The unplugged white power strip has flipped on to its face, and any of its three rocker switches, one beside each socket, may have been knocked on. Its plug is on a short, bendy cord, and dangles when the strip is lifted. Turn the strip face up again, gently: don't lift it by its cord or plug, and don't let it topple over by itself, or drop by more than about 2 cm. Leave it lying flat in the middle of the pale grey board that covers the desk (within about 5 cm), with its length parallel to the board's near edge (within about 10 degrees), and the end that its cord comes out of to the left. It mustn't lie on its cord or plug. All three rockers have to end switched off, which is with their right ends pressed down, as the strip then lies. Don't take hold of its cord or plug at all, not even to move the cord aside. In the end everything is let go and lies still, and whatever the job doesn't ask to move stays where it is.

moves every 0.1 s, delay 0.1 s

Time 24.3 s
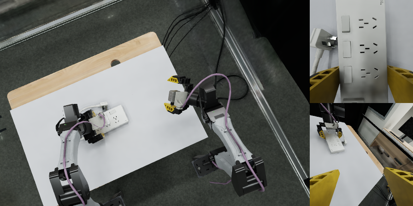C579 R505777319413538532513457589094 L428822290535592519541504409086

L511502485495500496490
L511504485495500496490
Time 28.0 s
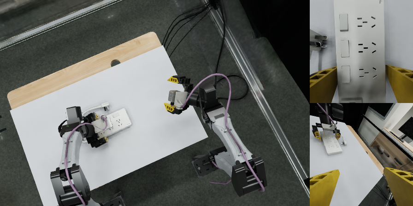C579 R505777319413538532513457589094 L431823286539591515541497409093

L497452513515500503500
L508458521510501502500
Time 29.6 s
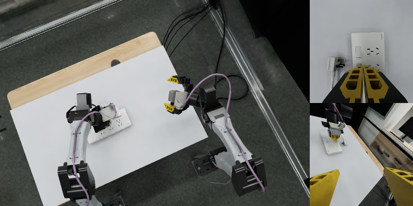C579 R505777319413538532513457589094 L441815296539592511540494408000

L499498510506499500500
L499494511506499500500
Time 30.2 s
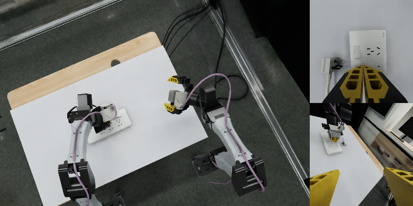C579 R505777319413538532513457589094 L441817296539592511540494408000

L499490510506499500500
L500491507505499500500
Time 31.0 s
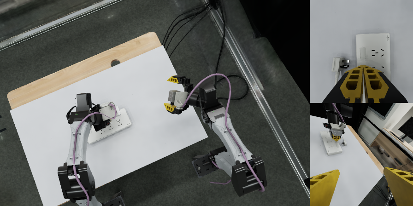C579 R505777319413538532513457589094 L441815299538591517541500409000

L501502498
L501501499
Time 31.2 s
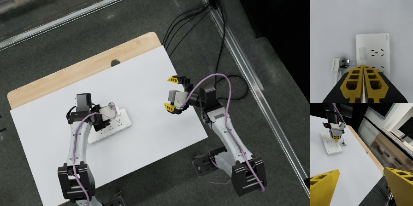C579 R505777319413538532513457589094 L441815299538591517541499409000

hold
hold
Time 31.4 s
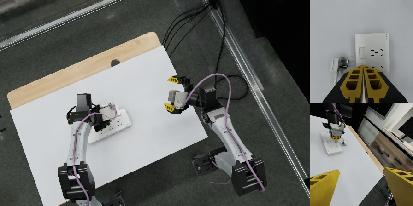C579 R505777319413538532513457589094 L441815298538591516541499409000

hold
L500505500
L501508499
L501511499
L501511499
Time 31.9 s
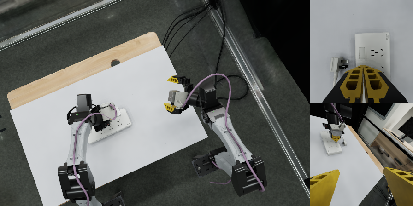C579 R505777319413538532513457589094 L441816298538591516541499409000

L501511501
L501512501
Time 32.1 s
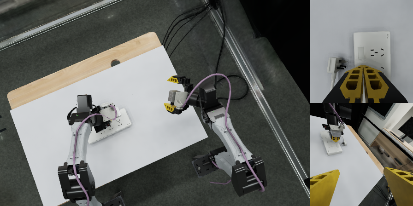C579 R505777319413538532513457589094 L441817298538591517541499409000

L500513501
L501513500
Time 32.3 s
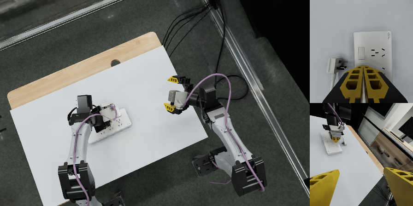C579 R505777319413538532513457589094 L441818298538591517541500409000

L501512500
L500512499
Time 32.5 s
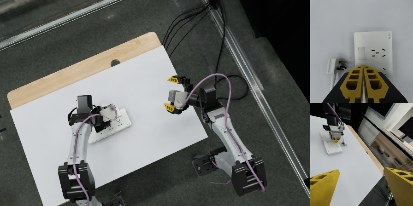C579 R505777319413538532513457589094 L441818298538591518541501409000

L500511499
L500511498
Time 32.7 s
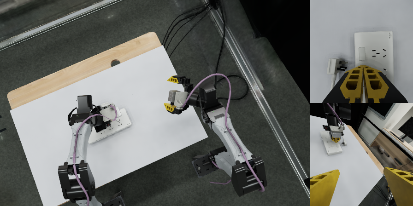C579 R505777319413538532513457589094 L441818298538591518541501409000

L500511498
L500511498
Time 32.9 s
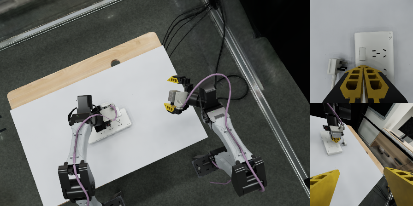C579 R505777319413538532513457589094 L441818299538590519541501409000

L500510498
L500510498
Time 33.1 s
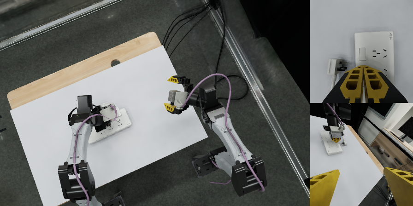C579 R505777319413538532513457589094 L441818299539590519541501409000

L499509497497500501500
L499509496497500501500
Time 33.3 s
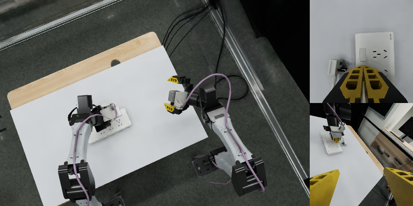C579 R505777319413538532513457589094 L441818299539590519541502409000

L498509496497500501500
L498509496497500501500
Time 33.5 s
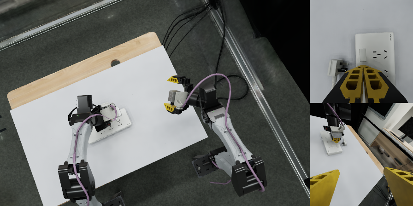C579 R505777319413538532513457589094 L441818299539590519541502409000

L498509496496500502500
L498508495496500502500
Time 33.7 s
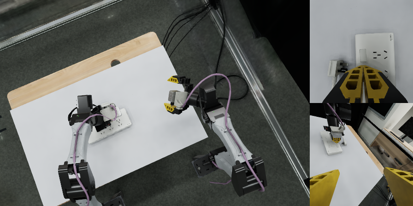C579 R505777319413538532513457589094 L442818299540590519541502409000

L498509495496500502500
L497509495496500502500
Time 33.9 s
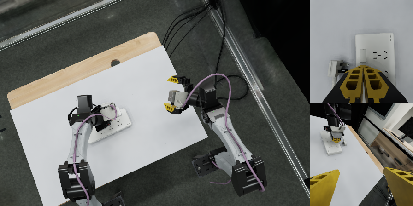C579 R505777319413538532513457589094 L442818299540590519541501409000

L498497496496500502500
L499486498497500502500
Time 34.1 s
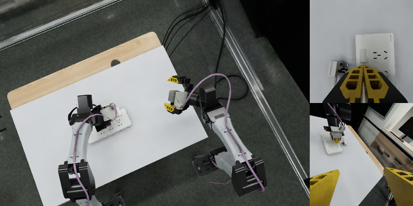C579 R505777319413538532513457589094 L442818299540590519541501409000

L499477497497500502500
L499469497498500502500
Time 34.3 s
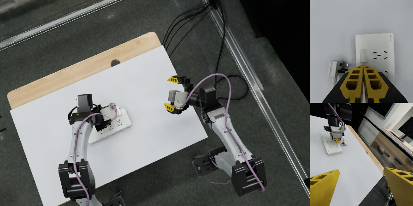C579 R505777319413538532513457589094 L442818299540590517541499409000

L498464486500500501540
L497461475502500501540
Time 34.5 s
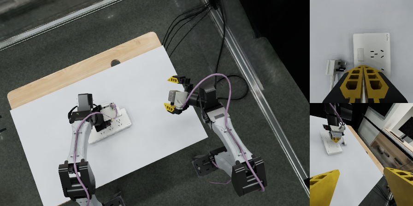C579 R505777319413538532513457589094 L442817298539591514541497409006

L497459463503500501540
L497459471505500501540
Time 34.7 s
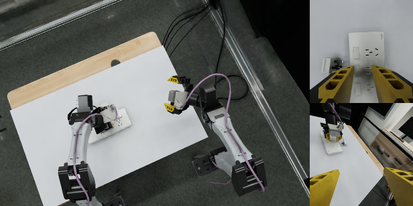C579 R505777319413538532513457589094 L442815293539591512541494409042

L496459472506500501540
L494463470506500501529
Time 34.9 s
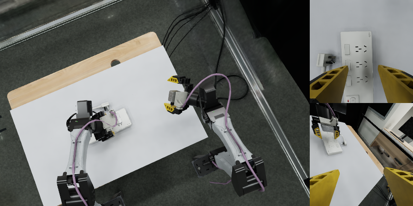C579 R505777319413538532513457589094 L442811288539591512541495409072

L494465463504500501513
L494466470505501501505
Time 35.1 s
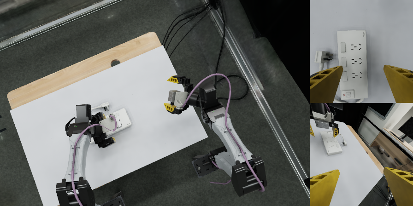C579 R505777319413538532513457589094 L442809283539592512541495409091

L495468476506501500500
L495472478505501500500
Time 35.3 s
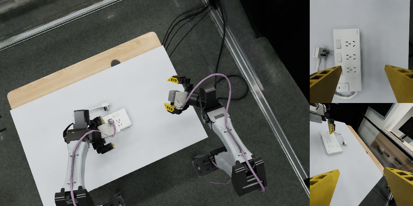C579 R505777319413538532513457589094 L442806279538592512541495409093

L496475477504501500500
L497475480505501500500
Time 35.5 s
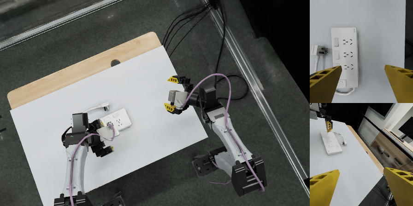C579 R505777319413538532513457589094 L441804275538592512541495409093

L498476484505501500500
L497477487505501500500
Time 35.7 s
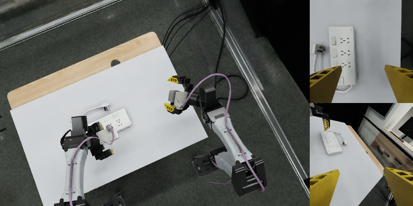C579 R505777319413538532513457589094 L441803272538592512541495409093

L497478489505501500500
L497479488505501500500
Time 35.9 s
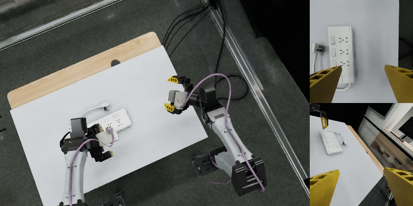C579 R505777319413538532513457589094 L441802270538592512541495409093

L498479488505501500500
L498479489505501500500
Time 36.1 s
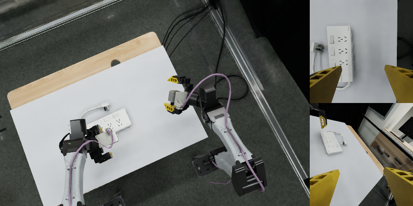C579 R505777319413538532513457589094 L440801269538592512541495409093

L498480492505500500500
L498482494505500500500
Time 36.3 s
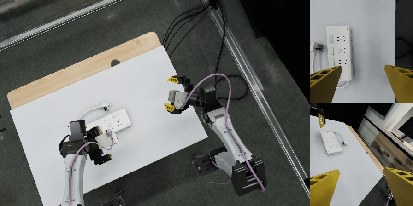C579 R505777319413538532513457589094 L440800268538592512541495409093

L498483495505500500500
L498484496505500500500
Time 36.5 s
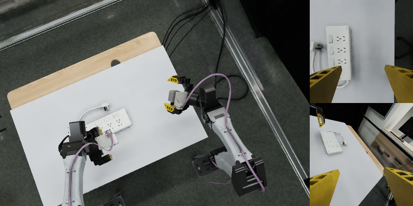C579 R505777319413538532513457589094 L440800267538592512541495409093

L498484497505500500500
L498484498505501500500
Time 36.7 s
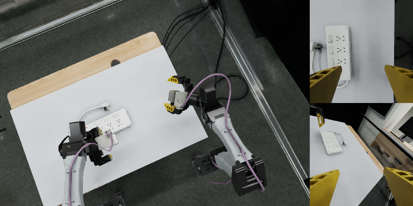C579 R505777319413538532513457589094 L440800267538592512541495409093

L499485499505501500500
L500490499503501500500
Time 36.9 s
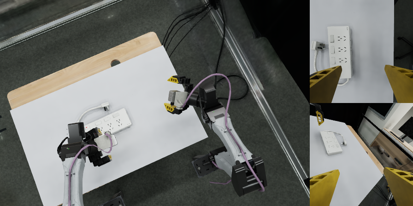C579 R505777319413538532513457589094 L440798266538592514541497409093

L501495501
L501497502
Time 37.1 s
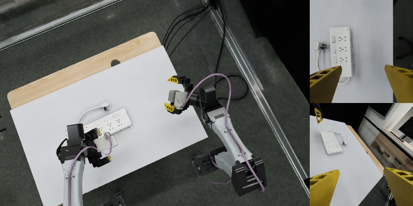C579 R505777319413538532513457589094 L440797266537591515540499409093

L501498503
L501498503
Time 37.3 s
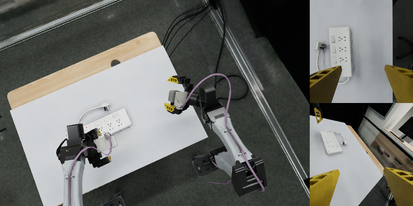C579 R505777319413538532513457589094 L440796265538591515540499408093

L500498503
L500498503
L500498503
hold
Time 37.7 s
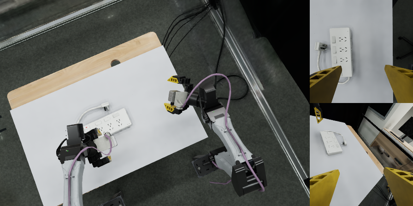C579 R505777319413538532513457589094 L440796266538591516540499408093

hold
hold
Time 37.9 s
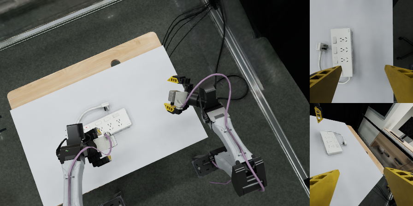C579 R505777319413538532513457589094 L440796266538591516540500408093

hold
hold
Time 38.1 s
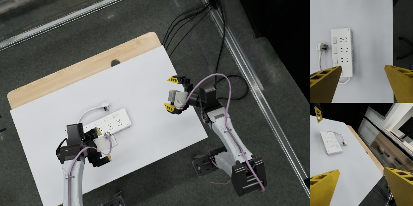C579 R505777319413538532513457589094 L440796266538591516540500408093

hold
hold
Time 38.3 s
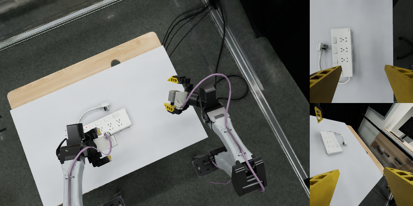C579 R505777319413538532513457589094 L440796266538591516540500408093

hold
hold
